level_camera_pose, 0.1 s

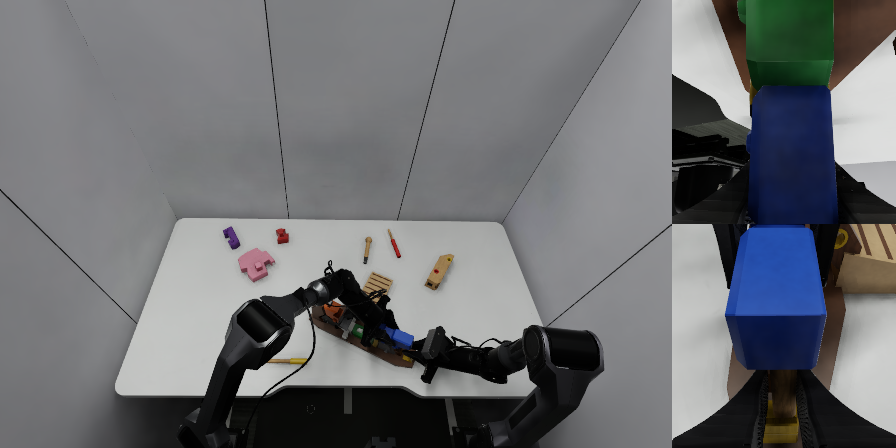R 217 922 328, -73 58 36, 44 -2 90, 13. L 169 884 349, 67 67 -33, 44 0 90, 30. Camera 970, 2 77 63, 100 -2 0
R554730332427558536544498590013 L542721337567567467544500590030

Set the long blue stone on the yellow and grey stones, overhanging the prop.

R554731331429560536545499590000 L542721337565568468544500590000
